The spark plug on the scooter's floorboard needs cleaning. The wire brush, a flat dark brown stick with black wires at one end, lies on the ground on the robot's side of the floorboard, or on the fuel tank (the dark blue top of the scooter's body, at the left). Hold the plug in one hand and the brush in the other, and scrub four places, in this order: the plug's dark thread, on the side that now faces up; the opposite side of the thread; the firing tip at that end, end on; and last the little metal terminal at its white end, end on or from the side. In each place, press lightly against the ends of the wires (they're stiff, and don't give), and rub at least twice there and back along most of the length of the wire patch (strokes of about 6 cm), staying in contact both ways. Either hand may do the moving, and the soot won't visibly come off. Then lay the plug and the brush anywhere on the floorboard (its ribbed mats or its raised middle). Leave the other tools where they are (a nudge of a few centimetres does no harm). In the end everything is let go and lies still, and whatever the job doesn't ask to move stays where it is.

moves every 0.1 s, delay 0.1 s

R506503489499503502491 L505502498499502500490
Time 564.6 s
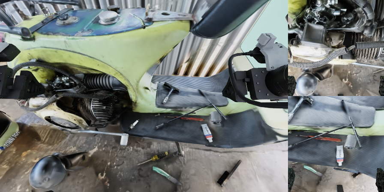C552 R566560303502588547600498499094 L413559307502588548600499498094

R512507478499505504491 L511505496498503501490
R517510466498508506486 L516508493497505501484
R520506459500511508491 L519510491496506502489
R519505457501512509495 L518508490497505502494
R512505468500509507500 L511503490499503502500
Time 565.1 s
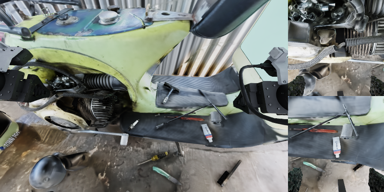C552 R571564294503590544600501492078 L419563306505590544600499491074

R512510468498510506490 L511503489499502502489
R513515466497512506490 L513503489499503502489
R518520459496514507495 L518505489498505502494
R519519456498516507490 L519507490498505502489
R517520456498516506490 L519508490498504502489
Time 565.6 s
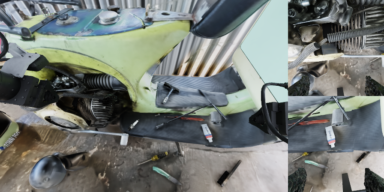C552 R579569283504590544597507477066 L426566305507591540598500483061

R513520462497514505495 L517507490499504502494
R513522463496515505491 L518506492499504501489
R515524464496517504491 L520506494499504501490
R510520469497514504494 L516504496500503501494
R510520469497514502490 L519507497500503501489
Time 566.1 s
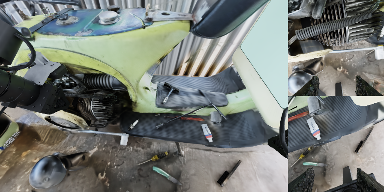C552 R587578270511591541588510454050 L436570302510593535596500473043

R512521470496514501491 L521509497499504501489
R518525469493517500495 L526512497498505501494
R520524469493518500500 L528513498498506501500
R521522472491516500500 L527515499497505502500
R523522474490515500500 L527517498497505502500
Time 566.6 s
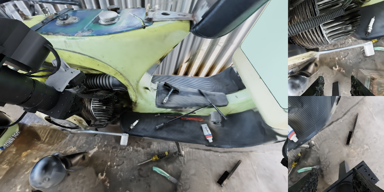C552 R596586260522592531572507431041 L446574300513594531593499463032

R526522480489511503500 L526516497497505503500
R531522485488509505500 L525516496497505503500
R526517492490504505500 L517512498498503503500
R526518496492500506500 L515512498499502503500
R528520496493499507500 L514512498499502504500
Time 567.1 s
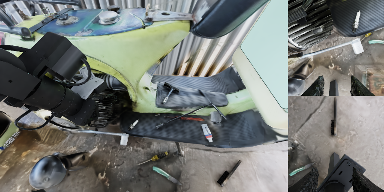C552 R607595252520597513557499418041 L457579298514596525589499454032

R529521495493501509500 L516512497499503504500
R529526498494499511500 L516513497499503504500
R528528500495497511500 L515514497499503504500
R527530500496497512500 L516514497499503505500
R524533501498496512500 L516514498499504505500
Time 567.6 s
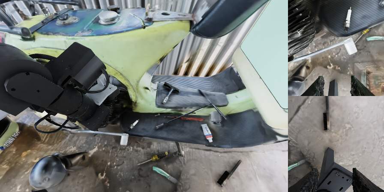C552 R620606251506600501555498416041 L465583296513597523585501448032

R521535502499496513500 L516515498499503505500
R520536504499496512500 L515515499500503504500
R512524504500497509500 L509511499500501504500
R509524506501498508500 L509512500500501504500
R507526508501499508500 L511513501501502504500
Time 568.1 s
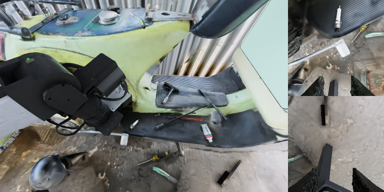C552 R628621251490599496557502418041 L472588295511597520582503442032

R507536509500500511500 L514515501500503504500
R504527507500500510500 L510513501500502504500
R506525510500501508500 L509513503500501504500
R509525513500502508500 L510514504501501503500
R511532516499502510500 L513516504501501504500
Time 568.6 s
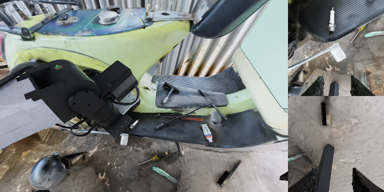C552 R630634253479598493557507418041 L477592295510598519579504439032

R508523514500502508500 L509513504501501503500
R511522512500502507500 L508514505500500503500
R514523509500503508500 L508515506501500503500
R518531508500503510500 L510519506500501504500
R510523505500502509500 L508515504500501503500
